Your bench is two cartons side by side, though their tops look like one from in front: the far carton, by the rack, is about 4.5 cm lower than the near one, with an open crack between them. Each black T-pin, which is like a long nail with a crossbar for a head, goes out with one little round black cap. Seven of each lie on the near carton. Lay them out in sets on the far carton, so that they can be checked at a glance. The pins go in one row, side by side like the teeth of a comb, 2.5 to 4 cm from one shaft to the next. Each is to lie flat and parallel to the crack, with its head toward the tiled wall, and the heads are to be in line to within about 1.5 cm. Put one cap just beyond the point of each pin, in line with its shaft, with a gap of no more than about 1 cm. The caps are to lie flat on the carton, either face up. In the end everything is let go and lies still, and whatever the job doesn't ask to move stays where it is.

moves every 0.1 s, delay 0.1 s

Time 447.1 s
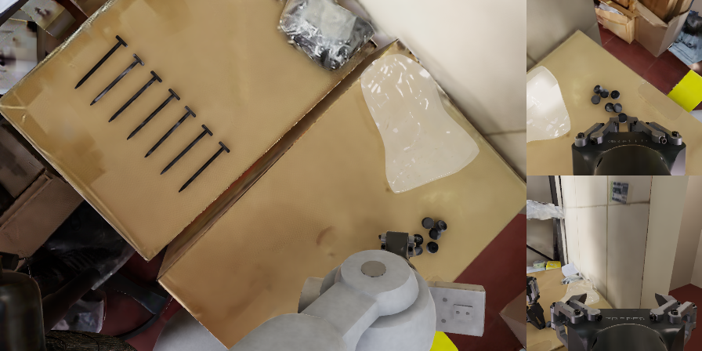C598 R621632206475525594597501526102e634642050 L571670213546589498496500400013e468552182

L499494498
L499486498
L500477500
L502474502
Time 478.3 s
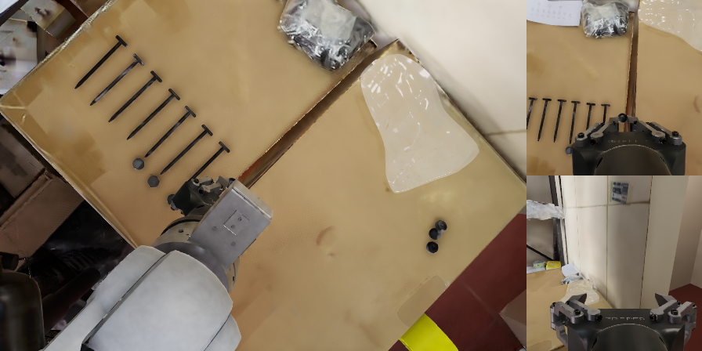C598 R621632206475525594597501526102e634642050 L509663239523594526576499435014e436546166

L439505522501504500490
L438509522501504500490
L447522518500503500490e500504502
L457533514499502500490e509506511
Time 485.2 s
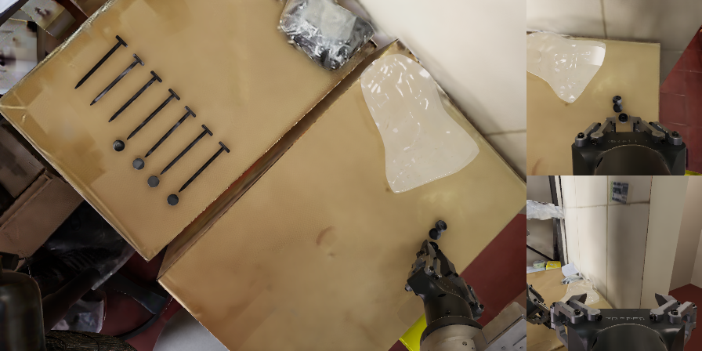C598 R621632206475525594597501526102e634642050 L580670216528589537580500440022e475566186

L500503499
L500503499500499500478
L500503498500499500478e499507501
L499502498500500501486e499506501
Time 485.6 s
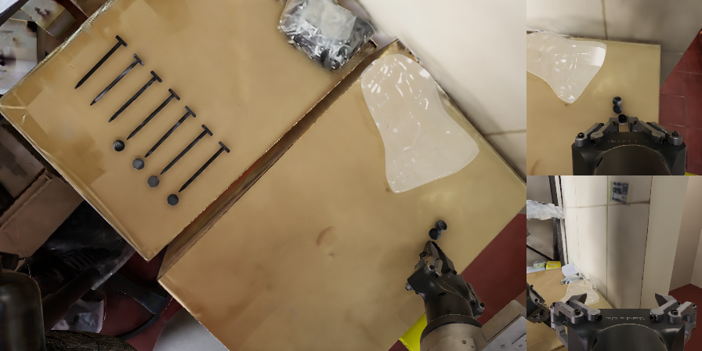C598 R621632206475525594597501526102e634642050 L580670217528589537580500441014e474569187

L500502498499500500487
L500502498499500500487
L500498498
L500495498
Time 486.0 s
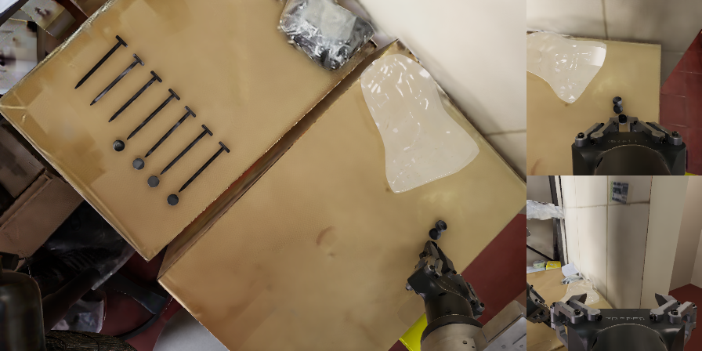C598 R621632206475525594597501526102e634642050 L580670216527589537580500441014e474570187

L500485499
L500477501
L502472504e493496499
L501475503e494499499
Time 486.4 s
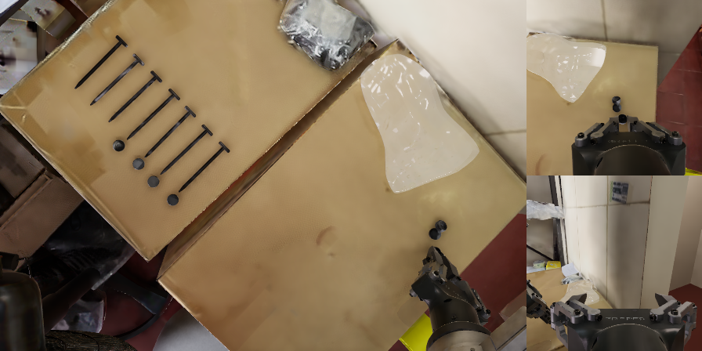C598 R621632206475525594597501526102e634642050 L580665216527589536580500440014e473568186

L502485501
L502492502
L501495502
L501495502
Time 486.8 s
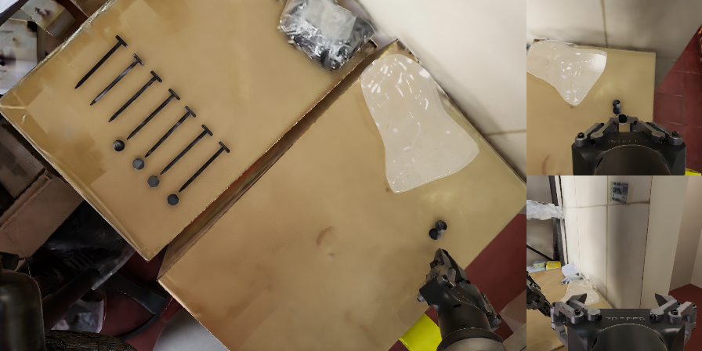C598 R621632206475525594597501526102e634642050 L580661215527589536580499440014e472568186

L501495502
L501496502
L501497502
L500498502
hold
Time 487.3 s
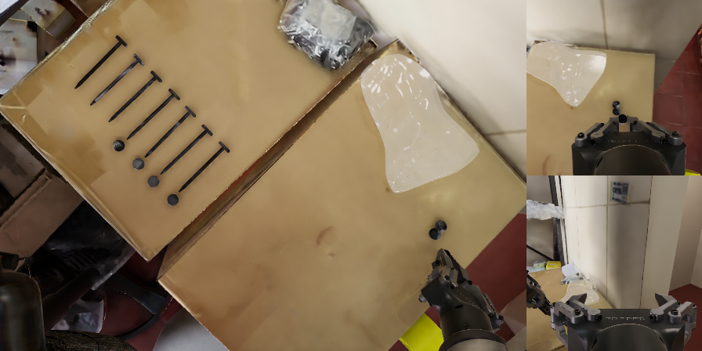C598 R621632206475525594597501526102e634642050 L580660216527589536580499440014e472568186

hold
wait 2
L489500504
L477501508
L461503513
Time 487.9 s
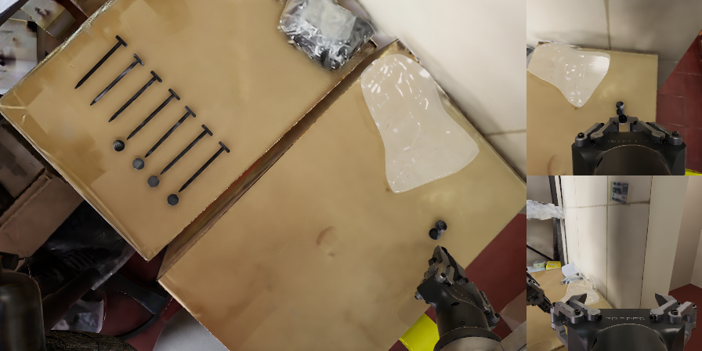C598 R621632206475525594597501526102e634642050 L577660217527589537580500441014e468567185

L451504515500502500490
L444504518500503500490
L443505518499503500490e455484480
L441505518499502500490e459479478
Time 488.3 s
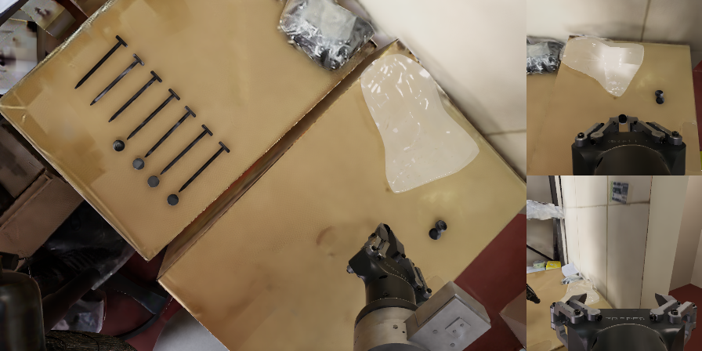C598 R621632206475525594597501526102e634642050 L558661225529589536579500438014e451567181

L439503520500502501490
L440505519499502501490
L442505519499502500490e468489476
L441504521499502500490e473484476
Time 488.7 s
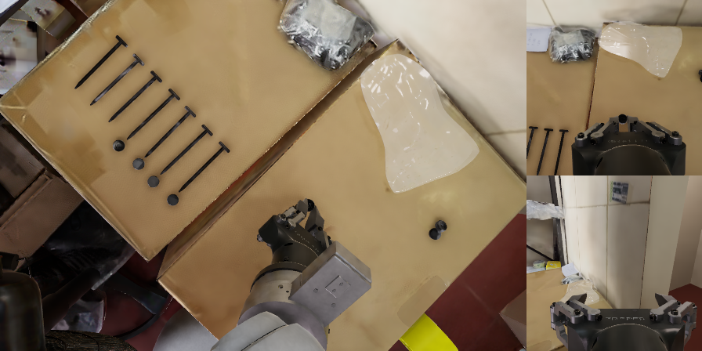C598 R621632206475525594597501526102e634642050 L534662233530589535576500435014e434563171

L439503522500502501490
L438504522500501500490
L440504522499501500490e482491480
L439503522499502500490e490486484
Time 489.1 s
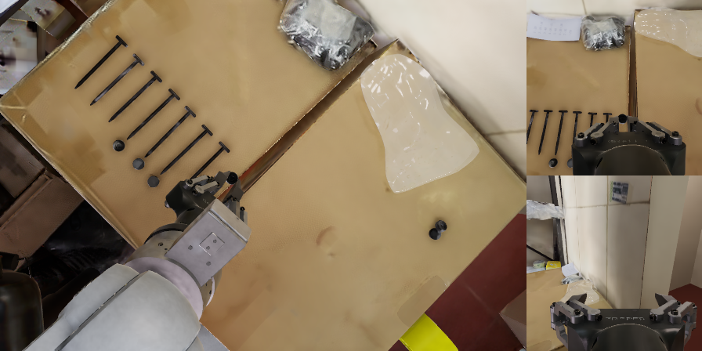C598 R621632206475525594597501526102e634642050 L510663242531589533573500432014e424560162

L438501524
L436507524500501500490
L440510523e499494496
L447522520500500500490e506496504
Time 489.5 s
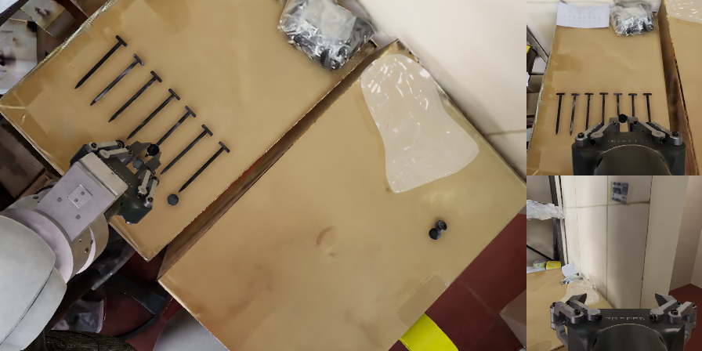C598 R621632206475525594597501526102e634642050 L487665250533589532570499429014e420557157

L453531518
L472533509
L485530504
L498520501
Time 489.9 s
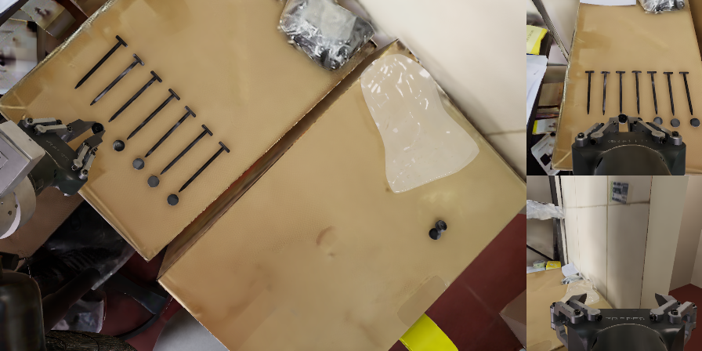C598 R621632206475525594597501526102e634642050 L471675256533589533571500429014e421559159

L499516499e509500509
L500510500e509496508
L499507499
L499503501
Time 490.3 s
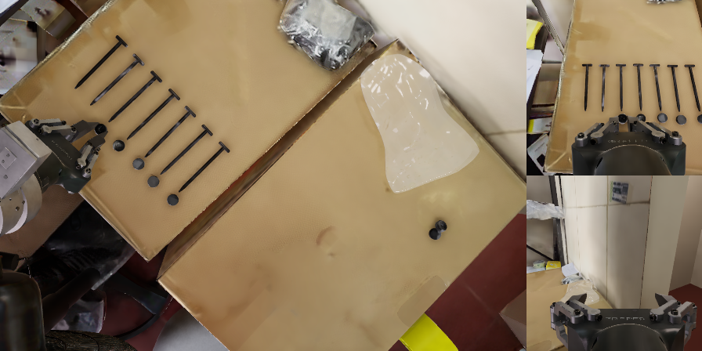C598 R621632206475525594597501526102e634642050 L471681256533589532570500429014e423560162

L501502500
L501502499
L501502499
L501502499
L501502499
hold
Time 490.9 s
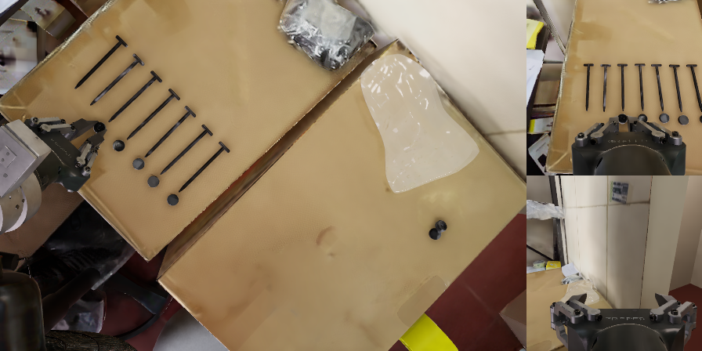C598 R621632206475525594597501526102e634642050 L471681256533589532570500429014e424560162

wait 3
L500500499500501500514
L500500499500501500509
L500500500500500500507
hold
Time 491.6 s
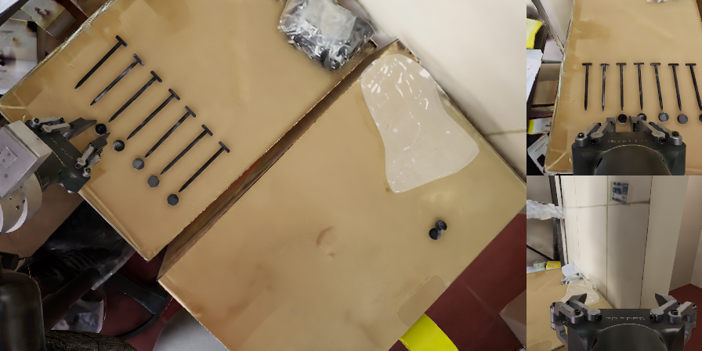C598 R621632206475525594597501526102e634642050 L471681256533589532570500429022e424560162

hold
hold
L501487500
L501474500
L516460496
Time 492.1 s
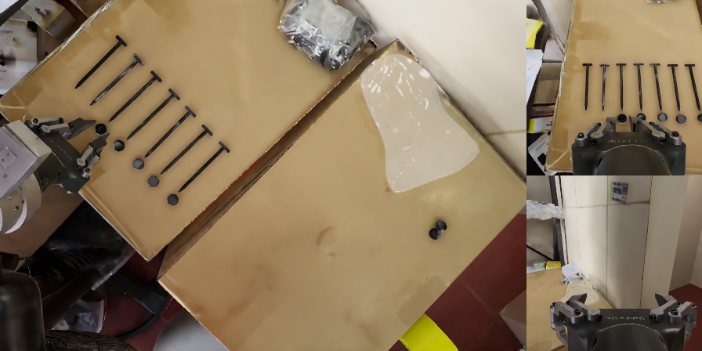C598 R621632206475525594597501526102e634642050 L471678256532589532570500429022e424558162

L528457489500499500500
L548467481500499499500e510471494
L559480477500499499500e517473501
L563495471499499501500
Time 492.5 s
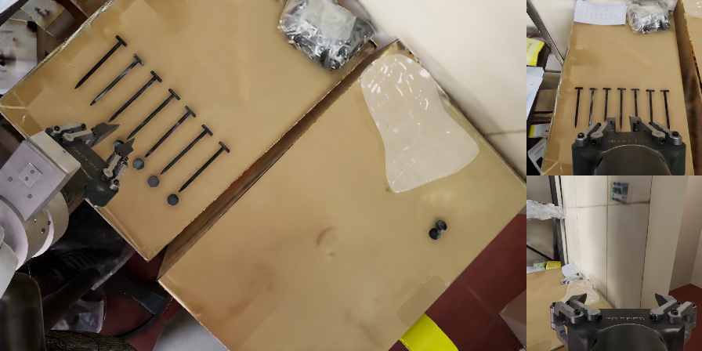C598 R621632206475525594597501526102e634642050 L484663253532588534572500431022e425549158

L562499472
L565500472499499500500
L564500473e535483515
L564501472500499500500e540481516
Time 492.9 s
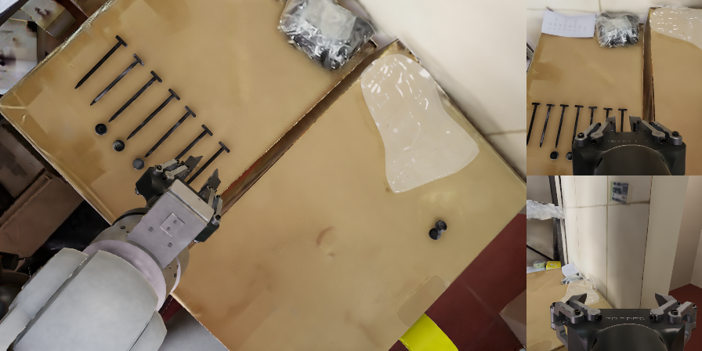C598 R621632206475525594597501526102e634642050 L509662243530589534575500434022e434544163

L560500474500498501500
L561501473
L563500474500499500500
L562500475500498500500
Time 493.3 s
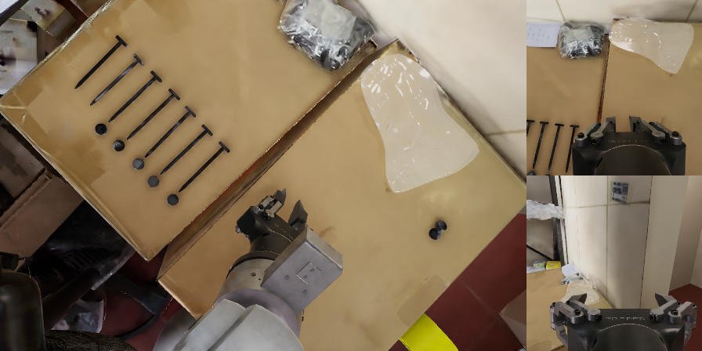C598 R621632206475525594597501526102e634642050 L534662233529589535577500437022e450539169

L562500474500498500500
L562500476
L562499476500499500500e535518518
L555498481500498499500e526526518
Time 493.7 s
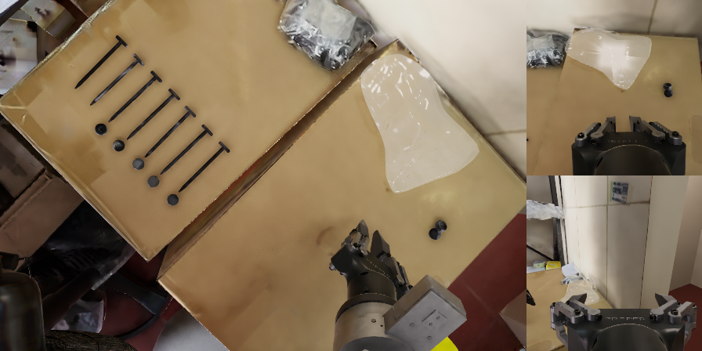C598 R621632206475525594597501526102e634642050 L559662223527589536579501439022e468539175

L550499482
L535499488
L525499492e509522510
L511499498e498521509
